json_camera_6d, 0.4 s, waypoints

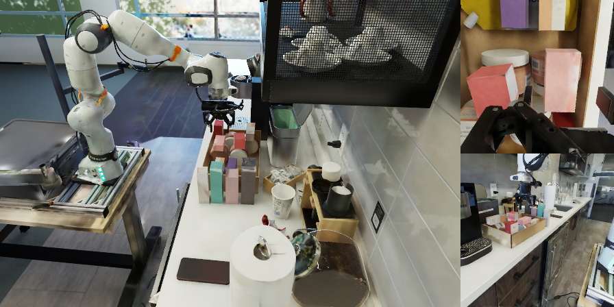R -47 -102 1384, 2 84 54, -99 -4 10, 72. Camera 862, 0 -83 -55
{"arm": {"position": [-0.047, -0.102, 1.384], "rotation": [-0.103, 0.538, -0.837, -0.995, -0.041, 0.096], "gripper": 0.072}}

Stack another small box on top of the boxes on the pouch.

{"arm": {"position": [-0.050, -0.058, 1.421], "rotation": [-0.103, 0.551, -0.828, -0.995, -0.058, 0.085], "gripper": 0.073}}
